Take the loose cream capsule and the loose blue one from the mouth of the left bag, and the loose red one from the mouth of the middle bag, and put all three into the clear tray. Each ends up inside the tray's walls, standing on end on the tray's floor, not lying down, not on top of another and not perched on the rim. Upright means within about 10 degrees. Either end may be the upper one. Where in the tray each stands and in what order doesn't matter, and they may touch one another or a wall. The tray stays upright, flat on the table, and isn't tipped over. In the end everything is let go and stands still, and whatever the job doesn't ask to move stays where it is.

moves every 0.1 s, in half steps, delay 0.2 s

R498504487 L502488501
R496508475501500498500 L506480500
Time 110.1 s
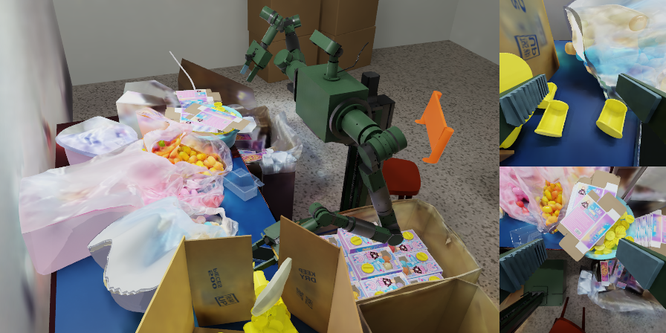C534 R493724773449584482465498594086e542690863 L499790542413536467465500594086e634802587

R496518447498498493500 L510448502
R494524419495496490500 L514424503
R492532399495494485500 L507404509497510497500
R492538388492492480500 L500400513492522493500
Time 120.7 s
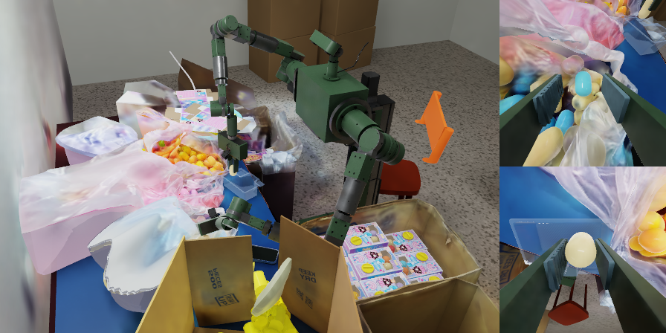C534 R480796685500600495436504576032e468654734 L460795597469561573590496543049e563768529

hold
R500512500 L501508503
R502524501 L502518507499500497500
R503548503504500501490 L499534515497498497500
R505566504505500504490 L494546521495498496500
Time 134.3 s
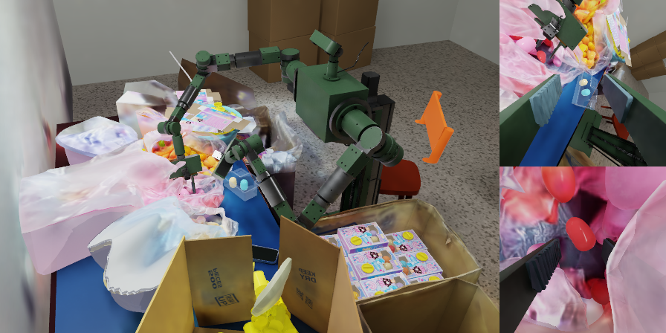C534 R432810661515594468410499456051e448705754 L470758642476564572548443567052e539765553

hold
R501504498501502498500
R501504498
R501504498
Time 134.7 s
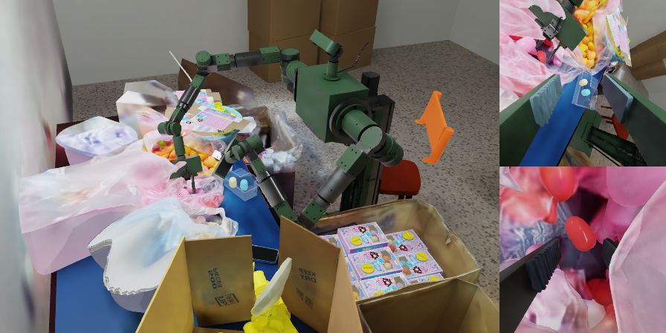C534 R432811661514594468410499457051e448705754 L470758642476564572548443567052e539765553

R501504498
R501506498
R503506499
R503504499
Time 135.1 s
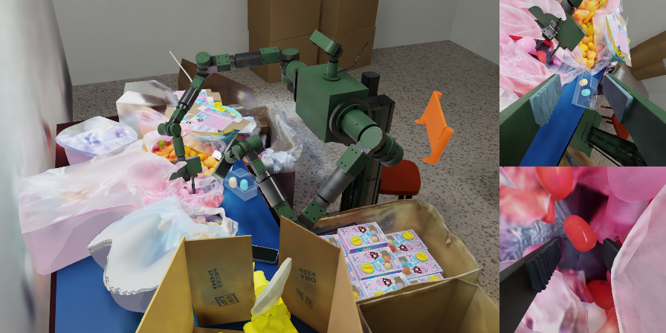C534 R432812661514594468409499458051e448706753 L470758642476564572548443567052e539765553

R501502498
R501504498
R501506498
R503506499
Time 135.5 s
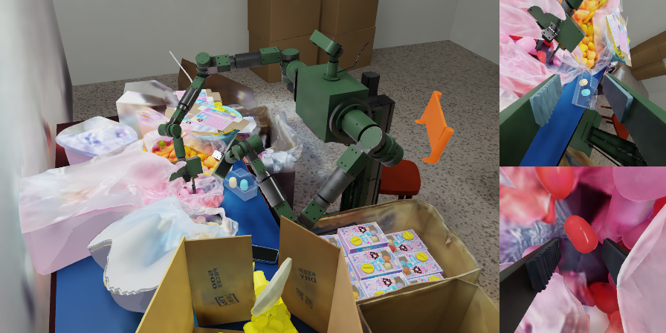C534 R433813661515594468409500458051e448706753 L470758642476564572548443567052e539765553

R503504497
R501504496
R501504498
R501504498
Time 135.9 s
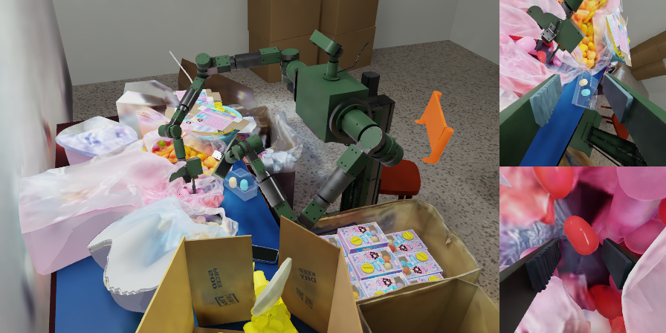C534 R433814660515594468409500458051e448707752 L470758642476564572548443567052e539765553

R501504498
R501504498
R501504498
R501504498
